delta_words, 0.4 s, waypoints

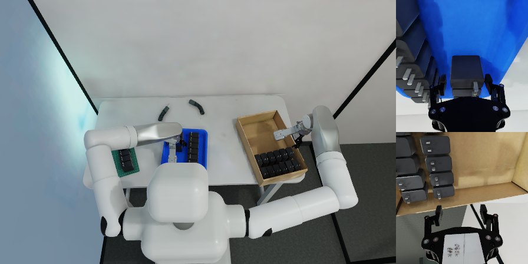R 480 1050 616, -2 98 21, -23 -21 95, 69. L -113 1161 641, 2 96 26, -100 1 6, 69. Camera 1218, 0 85 53, 100 0 0

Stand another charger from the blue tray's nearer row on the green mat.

R right 0 open 1 L left 1 down 3 away 1 tipaway 0 close 27
